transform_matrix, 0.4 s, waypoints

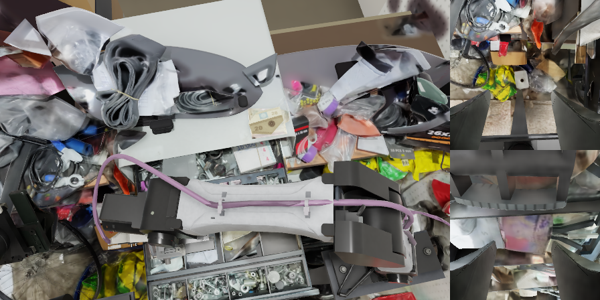R 137 31 1221, 12 0 -99, 99 -5 12, 61. L 174 310 1345, 74 -5 -67, -2 -100 5, 68. Camera 1 -9 1916, 37 -4 -93, -19 -98 -4
right matrix: 0.047 0.991 0.124 0.137 0.999 -0.048 0.004 0.031 0.010 0.124 -0.992 1.221; gripper: 0.061
left matrix: 0.676 -0.022 0.737 0.174 0.019 -0.999 -0.047 0.310 0.737 0.046 -0.674 1.345; gripper: 0.068

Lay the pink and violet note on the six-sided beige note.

right matrix: 0.050 0.991 0.121 0.137 0.999 -0.050 -0.006 0.029 0.000 0.121 -0.993 1.219; gripper: 0.058
left matrix: 0.680 -0.023 0.733 0.174 0.016 -0.999 -0.047 0.310 0.733 0.044 -0.678 1.345; gripper: 0.069
